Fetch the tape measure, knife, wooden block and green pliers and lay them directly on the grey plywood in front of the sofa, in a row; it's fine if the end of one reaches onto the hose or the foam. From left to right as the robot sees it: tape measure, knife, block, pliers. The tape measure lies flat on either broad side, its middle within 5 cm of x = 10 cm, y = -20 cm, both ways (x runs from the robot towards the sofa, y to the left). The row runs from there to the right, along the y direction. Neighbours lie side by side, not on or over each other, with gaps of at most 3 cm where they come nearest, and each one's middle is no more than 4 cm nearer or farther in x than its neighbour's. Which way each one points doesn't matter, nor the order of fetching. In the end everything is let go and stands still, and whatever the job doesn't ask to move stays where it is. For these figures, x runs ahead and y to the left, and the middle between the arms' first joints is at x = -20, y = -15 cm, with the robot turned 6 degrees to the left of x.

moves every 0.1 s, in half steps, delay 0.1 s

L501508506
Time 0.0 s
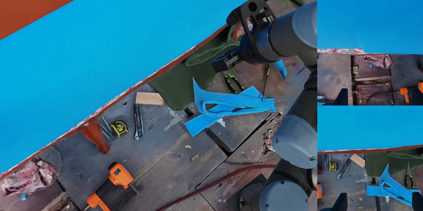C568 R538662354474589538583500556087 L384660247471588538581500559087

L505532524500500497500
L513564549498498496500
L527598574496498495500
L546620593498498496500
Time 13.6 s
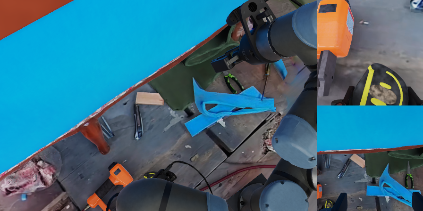C568 R538662354474589538583500556087 L487813296459582541570500571071

L500506500
hold
hold
hold
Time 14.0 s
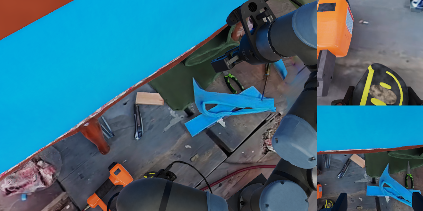C568 R538662354474589538583500556087 L487813296459582541570500571071

hold
L501500498499500502514
L501500498499500502507
L501500498500500500507
hold
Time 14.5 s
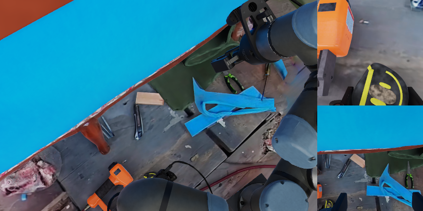C568 R538662354474589538583500556087 L487813296458581540570501571077

L500460500
L498422499
L495410521
L491430540
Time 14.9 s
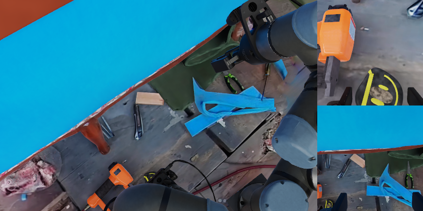C568 R538662354474589538583500556087 L487805296459582541570500571077

L491464536
L495482516
hold
hold
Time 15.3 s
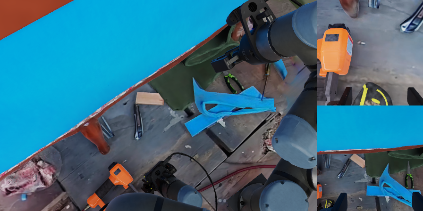C568 R538662354474589538583500556087 L485799301459582541570500571077

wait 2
L501500506497502500500
L502506521496506499500
L500512544491514499500
L498520568487522498500
L493524584482528497500
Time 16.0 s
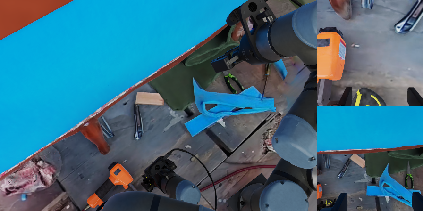C568 R538662354474589538583500556087 L486800306462583540574502567077

L490524599481532496500
L481522610481536496500
L475518616484540495500
L469514616486542495500
